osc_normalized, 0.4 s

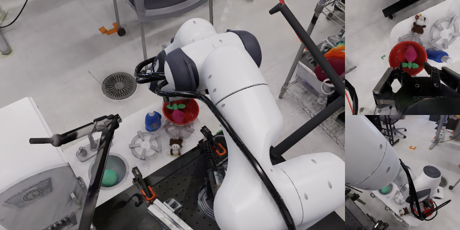R 622 -186 142, -1 0 -100, 33 95 0, 68. Camera -93 290 1304, 48 -30 -82, -52 -85 0

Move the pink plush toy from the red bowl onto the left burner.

[-0.014, 0.010, -0.342, -0.005, -0.005, 0.003, -0.54]
